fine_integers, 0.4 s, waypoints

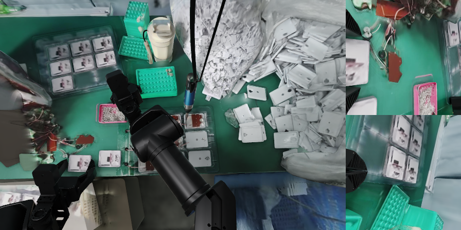R 735 46 28, 76 37 -53, 43 -90 0, 0. L 451 166 6, 68 0 -73, -1 -100 0, 79. Camera 413 -138 755, 25 0 -97, 0 -100 0
73526,4608,2751,-25107,-5729,-13878,0,45067,16608,630,29226,-93,11506,7911

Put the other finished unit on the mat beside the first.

73349,4575,3507,-25177,-5728,-13753,1280,45011,16518,1414,29214,-100,11523,8085
